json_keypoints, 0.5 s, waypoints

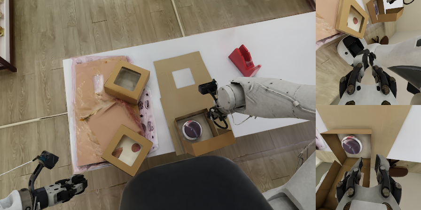R 343 -278 127, -1 7 -100, 8 -99 -7, 36. L 203 244 289, 10 -76 -64, -34 -63 69, 0. Camera 183 7 999, 29 -7 -95, -24 -97 0
{"right": {"points": [344.3, -286.4, 246.3, 341.1, -250.2, 128.6, 345.8, -306.0, 124.7]}, "left": {"points": [191.3, 334.5, 366.6, 199.9, 237.2, 296.1, 206.7, 249.9, 282.3]}}

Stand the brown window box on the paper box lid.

{"right": {"points": [343.9, -287.5, 191.0, 341.2, -257.2, 72.7, 344.5, -303.2, 69.9]}, "left": {"points": [191.3, 334.3, 366.8, 199.9, 237.0, 296.3, 206.8, 249.7, 282.5]}}
